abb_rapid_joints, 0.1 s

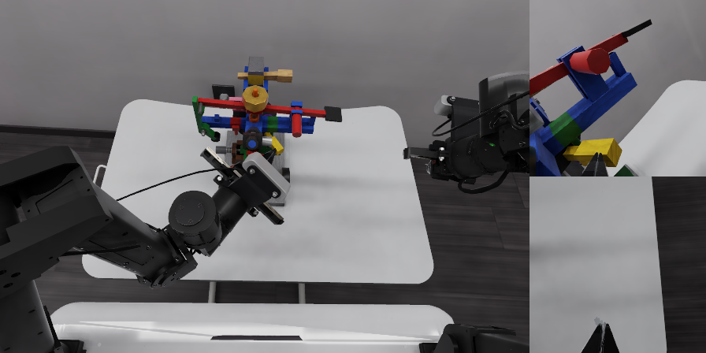R joints -1 76 57 -47 -2 5, 305 -307 189, 37 4 -93, -10 -99 -8, 0. L joints -53 111 30 84 -18 32, 315 -23 206, 82 -57 1, -50 -72 -49, 0. Camera 0 -1 700, 48 -2 -88, 1 -100 3
T_ROB_R: MoveAbsJ [-1.1,75.8,56.7,-47.2,-2.3,5.3], vmax, fine, tool0;
T_ROB_R: g_MoveTo 0.0;
T_ROB_L: MoveAbsJ [-52.6,110.6,30.0,83.8,-18.2,32.1], vmax, fine, tool0;
T_ROB_L: g_MoveTo 0.0;

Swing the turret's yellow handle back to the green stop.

T_ROB_L: MoveAbsJ [-53.6,111.2,31.2,82.6,-20.8,32.1], vmax, fine, tool0;
